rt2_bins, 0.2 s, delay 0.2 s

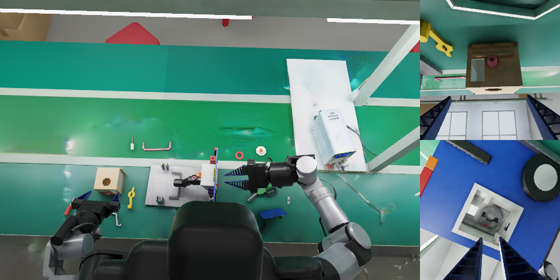R 351 -80 174, 4 93 -36, -87 -14 -47, 24. L 296 390 103, 71 -2 -70, 4 100 0, 103. Camera 30 -11 1227, 41 0 -91, 3 -100 1

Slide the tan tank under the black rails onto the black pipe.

0 128 128 128 128 128 128 197 128 129 128 128 127 129 1
